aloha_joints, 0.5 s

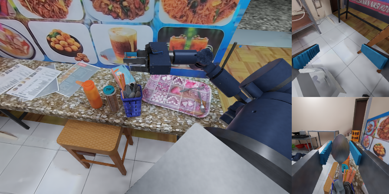R joints 112 -58 83 101 -85 43 -49, 527 -314 370, 66 75 2, 75 -66 -1, 37. L joints -81 -95 98 -77 28 22 -25, 579 421 -158, 75 1 -66, -1 -100 -3, 91. Torso joints 557. Base. Head -42 50. Camera 133 -55 682, 48 -43 -76, -67 -74 -1
[-1.420, -1.660, 1.717, -1.336, 0.487, 0.388, -0.432, 0.99, 1.949, -1.019, 1.449, 1.765, -1.486, 0.748, -0.850, 0.40, 0.557, 0.000, 0.000, 0.000, -0.734, 0.873]

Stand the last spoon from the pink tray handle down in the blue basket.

[-1.420, -1.660, 1.717, -1.336, 0.487, 0.388, -0.432, 0.99, 1.902, -1.062, 1.468, 1.744, -1.475, 0.757, -0.931, 0.00, 0.557, 0.000, 0.000, 0.000, -0.734, 0.873]
